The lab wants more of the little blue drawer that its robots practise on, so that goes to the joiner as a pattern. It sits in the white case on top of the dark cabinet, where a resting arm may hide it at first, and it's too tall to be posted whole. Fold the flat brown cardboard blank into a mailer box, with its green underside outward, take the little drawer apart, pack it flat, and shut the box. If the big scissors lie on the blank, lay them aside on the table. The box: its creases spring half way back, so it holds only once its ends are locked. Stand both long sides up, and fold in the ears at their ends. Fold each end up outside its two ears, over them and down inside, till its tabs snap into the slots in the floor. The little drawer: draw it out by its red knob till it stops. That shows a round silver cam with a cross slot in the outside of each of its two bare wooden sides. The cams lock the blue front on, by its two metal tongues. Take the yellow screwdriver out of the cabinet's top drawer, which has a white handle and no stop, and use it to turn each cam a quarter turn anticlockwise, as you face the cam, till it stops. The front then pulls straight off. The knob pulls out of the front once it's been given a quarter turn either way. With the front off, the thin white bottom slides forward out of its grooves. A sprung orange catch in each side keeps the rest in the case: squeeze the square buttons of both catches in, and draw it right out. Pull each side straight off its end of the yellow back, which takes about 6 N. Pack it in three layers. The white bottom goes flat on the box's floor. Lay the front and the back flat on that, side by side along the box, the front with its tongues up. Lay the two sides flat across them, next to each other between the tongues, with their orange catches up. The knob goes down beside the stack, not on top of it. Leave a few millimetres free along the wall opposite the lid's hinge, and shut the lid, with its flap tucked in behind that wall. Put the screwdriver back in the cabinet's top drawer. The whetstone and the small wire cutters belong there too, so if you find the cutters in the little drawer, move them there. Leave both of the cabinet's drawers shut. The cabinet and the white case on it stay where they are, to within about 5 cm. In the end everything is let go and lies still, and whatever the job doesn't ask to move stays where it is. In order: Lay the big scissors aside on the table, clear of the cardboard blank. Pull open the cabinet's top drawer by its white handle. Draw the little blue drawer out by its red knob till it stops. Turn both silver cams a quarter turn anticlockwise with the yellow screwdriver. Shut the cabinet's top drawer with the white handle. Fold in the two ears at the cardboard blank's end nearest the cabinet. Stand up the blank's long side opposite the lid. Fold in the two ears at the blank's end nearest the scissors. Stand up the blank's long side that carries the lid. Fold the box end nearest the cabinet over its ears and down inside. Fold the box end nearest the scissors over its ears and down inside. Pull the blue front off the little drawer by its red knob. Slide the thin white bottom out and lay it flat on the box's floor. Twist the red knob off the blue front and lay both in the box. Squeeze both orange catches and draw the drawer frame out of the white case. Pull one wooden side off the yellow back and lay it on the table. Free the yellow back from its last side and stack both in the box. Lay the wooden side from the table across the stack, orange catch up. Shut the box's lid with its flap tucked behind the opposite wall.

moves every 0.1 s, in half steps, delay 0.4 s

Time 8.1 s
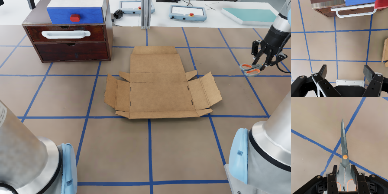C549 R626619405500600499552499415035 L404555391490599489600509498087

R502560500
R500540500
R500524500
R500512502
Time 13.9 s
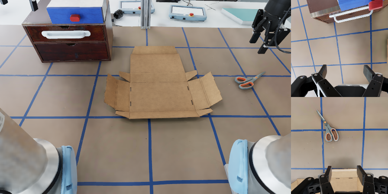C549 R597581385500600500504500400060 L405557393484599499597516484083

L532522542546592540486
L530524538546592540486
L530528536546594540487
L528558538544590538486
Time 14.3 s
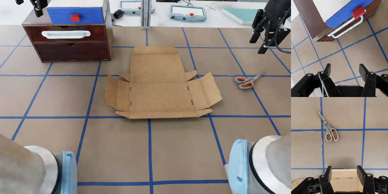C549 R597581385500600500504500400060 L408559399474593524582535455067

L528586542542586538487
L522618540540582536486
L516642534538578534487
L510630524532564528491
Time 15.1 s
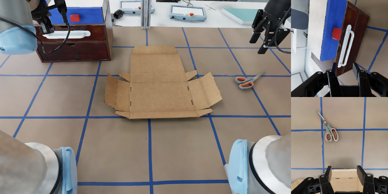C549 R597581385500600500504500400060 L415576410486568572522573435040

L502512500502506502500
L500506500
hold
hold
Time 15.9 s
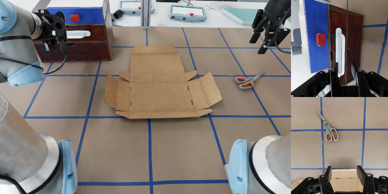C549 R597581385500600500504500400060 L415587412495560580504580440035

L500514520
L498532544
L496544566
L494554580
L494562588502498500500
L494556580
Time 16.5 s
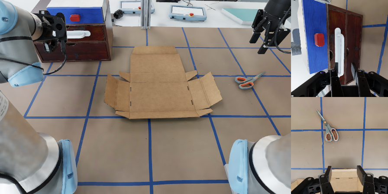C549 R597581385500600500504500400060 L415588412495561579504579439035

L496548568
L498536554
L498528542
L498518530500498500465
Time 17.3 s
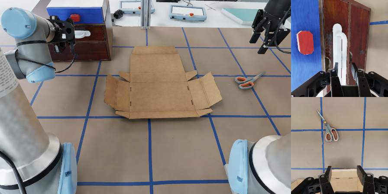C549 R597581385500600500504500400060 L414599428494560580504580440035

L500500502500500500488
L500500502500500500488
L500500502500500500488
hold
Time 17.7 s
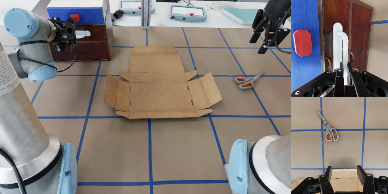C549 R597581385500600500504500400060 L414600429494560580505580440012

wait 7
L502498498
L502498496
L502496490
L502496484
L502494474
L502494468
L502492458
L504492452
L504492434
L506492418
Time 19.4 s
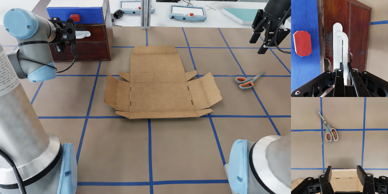C549 R597581385500600500504500400060 L414600428494561579505580440012

L506494406
L508494398
L508496394
L508496392
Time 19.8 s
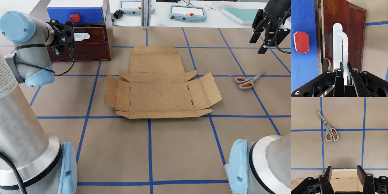C549 R597581385500600500504500400060 L415600422494561579505579439012

L508498396
L508500402
L508502416
L506502428
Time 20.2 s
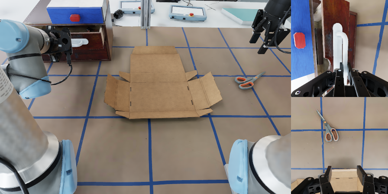C549 R597581385500600500504500400060 L415600412494561579505579439012

L504502448502500500523
L502500468500500500523
L502498482500500500523
L502498490500500502523
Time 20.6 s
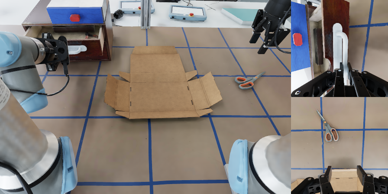C549 R597581385500600500504500400060 L416600399494561579505579439012

L500500494500500500511
hold
hold
hold
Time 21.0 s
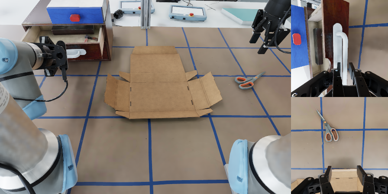C549 R597581385500600500504500400060 L417600394494561579505580440030

hold
hold
hold
hold
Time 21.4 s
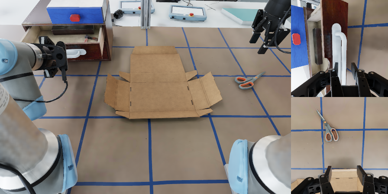C549 R597581385500600500504500400060 L417600393494561579505579439035

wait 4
L502490490
L502482478
L504464466498494496500
L504452458498486490500
L502436466494470474500
L500424476490454458500
L500414488488440446500
L500406496488432440500
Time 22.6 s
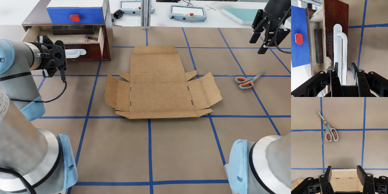C549 R597581385500600500504500400060 L417599392494560579505580440035

L504408506486428436500
L506412514486426436500
L510420530484426436506
L514426542482426436506
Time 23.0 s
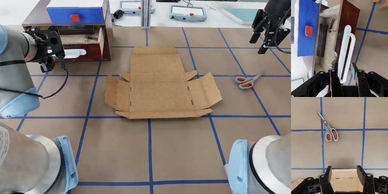C549 R597581385500600500504500400060 L417590388491565576527575440035

L522436560480424438511
L526446576480424436511
L530454588478424438512
L534460596478424436511
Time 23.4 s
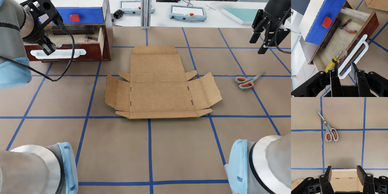C549 R597581385500600500504500400060 L417580390487572568563559449035

L534464598478424438512
L534466598478426438512
L530472584482438450508
L524478568486450458507
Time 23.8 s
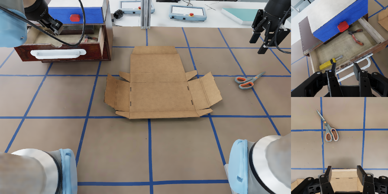C549 R597581385500600500504500400060 L420573399488581558589535469046

L516484546490466472500
L510490528494480484500
L506494514496490492500
L504498506498496496500
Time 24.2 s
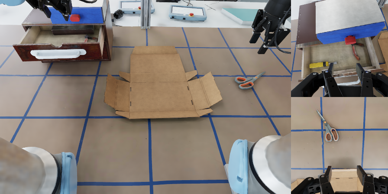C549 R597581385500600500504500400060 L424569409493587548599512493057

hold
hold
hold
hold
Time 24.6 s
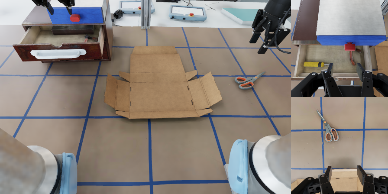C549 R597581385500600500504500400060 L426567415496590544600501507060

hold
L504504510502500500500
L506510522504500500500
L516524552510500502500
L524536578516500502500
L524550586516502502500
L522560586514502502500
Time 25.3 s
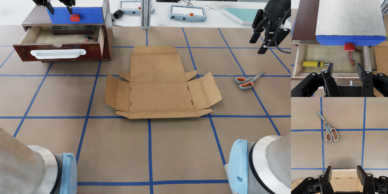C549 R597581385500600500504500400060 L426567415497590544600500507060

L514560570510502500494
L508556554506500500494
L502546538504500500494
L500540528
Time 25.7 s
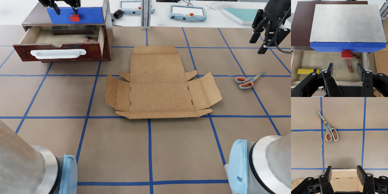C549 R597581385500600500504500400060 L428570421497588547600500507060

L500528518
L500520510
L500512504500500500460
L500508500500500500460
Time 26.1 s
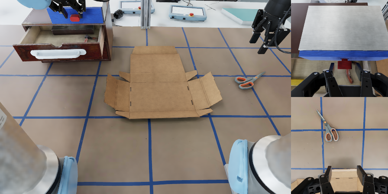C549 R597581385500600500504500400060 L430578430497586551600500507054

L498504498500500500460
hold
L498500498500500500463
L500500498500500500464
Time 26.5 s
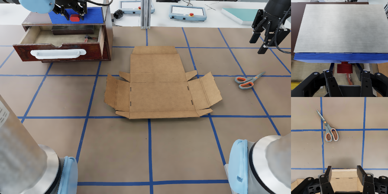C549 R597581385500600500504500400060 L430580432497586551600500507053

L500500498500500500464
hold
hold
hold
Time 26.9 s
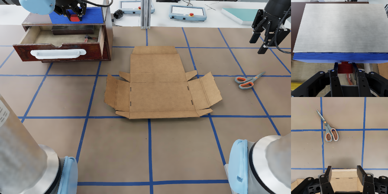C549 R597581385500600500504500400060 L430581432497586552600500507036

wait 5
L500498492
L500496486
L502496466
L502496448
L504496432
L504496422
L504496414
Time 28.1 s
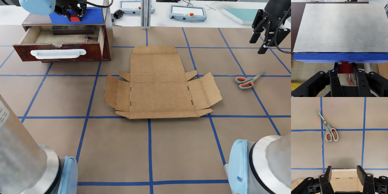C549 R597581385500600500504500400060 L430581431497585552600500507036

L506496412
L504496420
L504498428
L504498442
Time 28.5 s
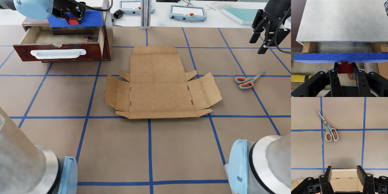C549 R597581385500600500504500400060 L430581424497586551600500507036

L502498452
L502498468500500500522
L500498478498500500522
L500498488498500500522
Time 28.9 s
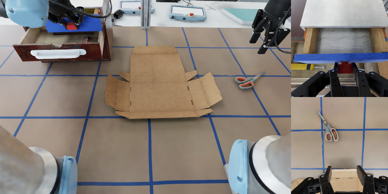C549 R597581385500600500504500400060 L431581415497586552600500507036

L500498492498500500522
L500496496500500500515
L500496498
L500496498
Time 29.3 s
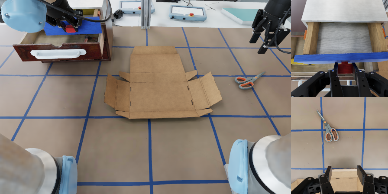C549 R597581385500600500504500400060 L431581410497586551600500507039

hold
hold
hold
hold
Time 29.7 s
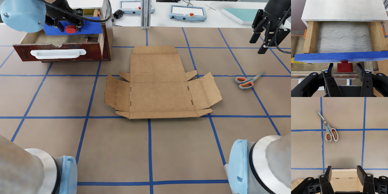C549 R597581385500600500504500400060 L431581410497586551600500507058

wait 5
L500486494
L500472486
L494452478498504502500
L486434472498510502500
L460432480494534502500
L434438490488558504500
L404446500484584504493
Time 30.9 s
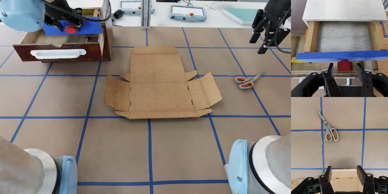C549 R597581385500600500504500400060 L431579409497586551600500507058

L380450510480604506493
L364452514478616504489
L354454516476624504489
L348454516476628504492
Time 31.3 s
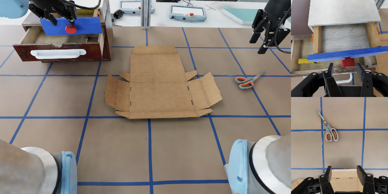C549 R597581385500600500504500400060 L428573406500587549600501499058

L344454516474630504493
L354464516476628504493
L364474514476626504493
L392502512478608502494
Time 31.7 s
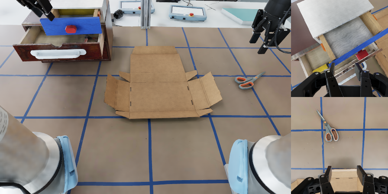C549 R597581385500600500504500400060 L412567408518592534587501451049

L418530514482590502494
L452574516484574502494
L478610518486566502495
L494612518490552502500
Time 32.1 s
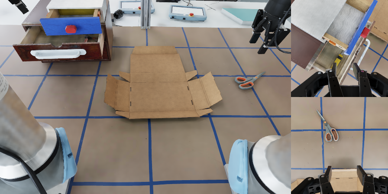C549 R597581385500600500504500400060 L395563410529595511551495414042

L502602514492540502500
L504570510494526502500
L504546506496516500500
L504526502498508500500
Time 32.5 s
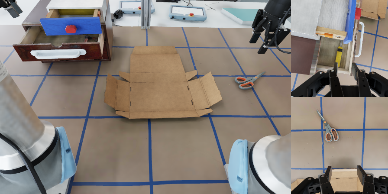C549 R597581385500600500504500400060 L387571412529596495519489403036

L502512502
L502506500
hold
hold
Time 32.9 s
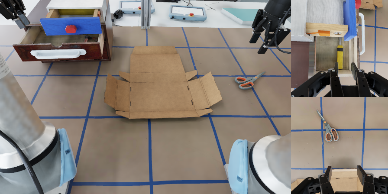C549 R597581385500600500504500400060 L387580413527596489507486401035

hold
hold
hold
L504512502
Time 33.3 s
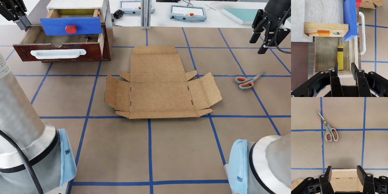C549 R597581385500600500504500400060 L388581413527595488505486401035

L510524502
L520558502502500500500
L532586504
L530602504
L528608504504500500500
L518598502
L512586500
L506568500
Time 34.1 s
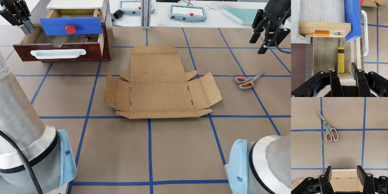C549 R597581385500600500504500400060 L390587414527596488505486401035

L504554500
L502536502506500500495
L502522504514500500495
L500512504520500502491
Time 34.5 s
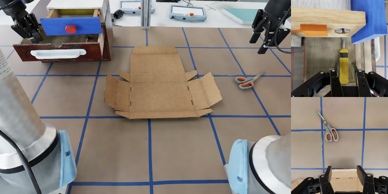C549 R597581385500600500504500400060 L392599414527596489505488401035

L498504506526500502491
L498500504520498502500
L498498504514498500500
L500498502508498500474
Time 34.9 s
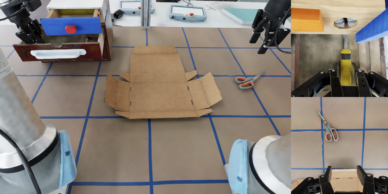C549 R597581385500600500504500400060 L393604414527596491505489401035

L500496502504500500474
L500496500504500500474
hold
L498496500502500500477
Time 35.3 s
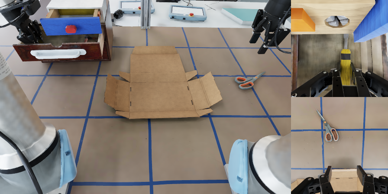C549 R597581385500600500504500400060 L393605415526597499505498400026

L498498500500500500477
L498498500500500500477
L500500500
hold
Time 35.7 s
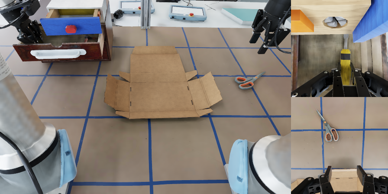C549 R597581385500600500504500400060 L393605415526596501505500400023

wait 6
L502490500
L504480500
L506458500500500510490
L506440500500500520490
L504424502498500532490
L500412502498500542490
L480420504496498534490
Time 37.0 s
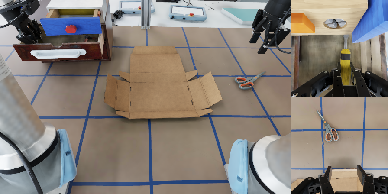C549 R597581385500600500504500400060 L393604415526597501505500400023

L460430508496496524490
L436444510496492512490
L420454514494492502490
L426460512510494494490
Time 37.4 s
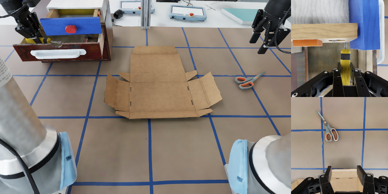C549 R597581385500600500504500400060 L393596415515599500505500400023

L442464510526498486490
L464460510550502480490
L482454508568504476490
L492458504568506476490
